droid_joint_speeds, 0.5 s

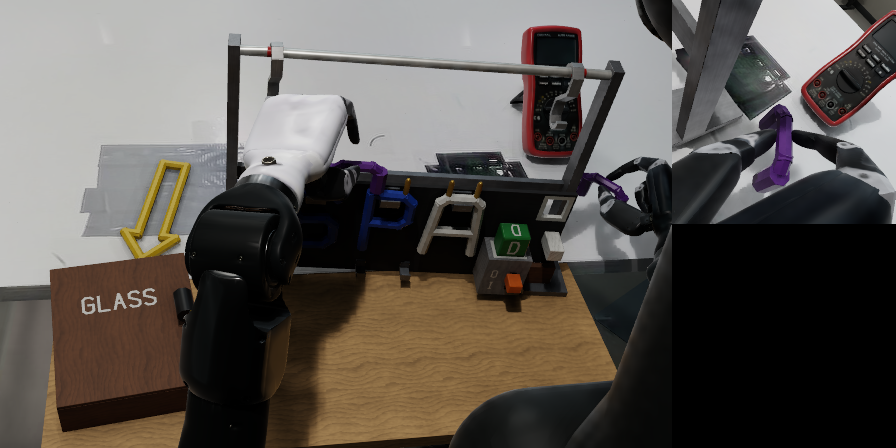R joints -28 -20 1 13 -28 21 -12, 576 -298 84, 81 40 -43, 59 -65 49, 10, tips -6 93 167, -6 131 175, -16 96 119, -34 97 119, -51 98 109. L joints -38 0 0 -24 70 5 -52, 488 44 209, 46 -55 -70, 80 -7 59, 22, tips -14 96 169, -15 144 176, 1 103 122, 22 107 121, 38 110 118. Camera -115 202 719, 70 -17 -70, -14 -98 10

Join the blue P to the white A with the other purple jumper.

[0.10, 0.05, -0.47, -1.10, -0.35, 0.20, 1.31, 1.00, 0.000, 0.000, 0.000, 0.000, 0.000, 0.000, 0.000, 0.000, 0.000, 0.000, 0.000, 0.000, 0.000, 0.000, 0.000, 0.00, 0.00, 0.00, 0.00, 0.00, 0.00, 0.00, 0.71, 0.000, 0.000, 0.000, 0.000, 0.000, 0.000, 0.000, 0.000, 0.000, 0.000, 0.000, 0.000, 0.000, 0.000, 0.000]
